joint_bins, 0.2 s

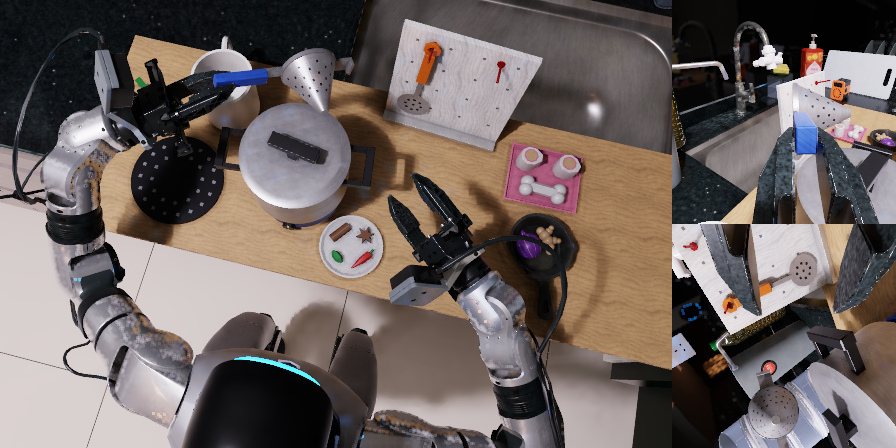R joints -16 -68 2 -33 24 -1 25, 296 -73 168, 60 80 7, -40 37 -84, 48. L joints -35 54 21 0 -64 42 -48, 336 163 245, 58 -79 20, -81 -58 6, 12. Camera 66 -52 848, 24 7 -97, 29 -96 0

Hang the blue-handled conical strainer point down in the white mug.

132 114 138 95 80 163 108 160 138 133 129 124 165 86 113 0
